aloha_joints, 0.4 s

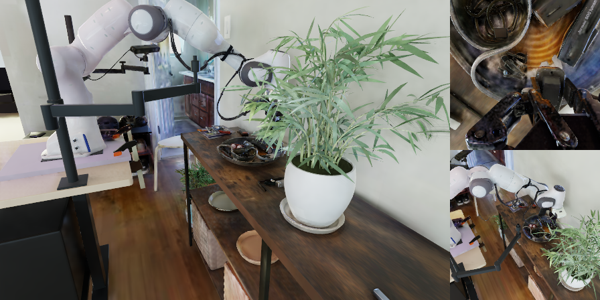R joints -24 53 0 -73 0 126 27, 686 -303 77, 0 0 -100, 78 63 0, 36. Camera 118 -1128 423, 37 86 -36, 92 -40 0
[-0.412, 0.933, -0.004, -1.269, 0.007, 2.204, 0.464, 0.41]

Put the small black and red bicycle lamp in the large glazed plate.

[-0.415, 0.951, -0.005, -1.277, 0.005, 2.230, 0.461, 0.00]
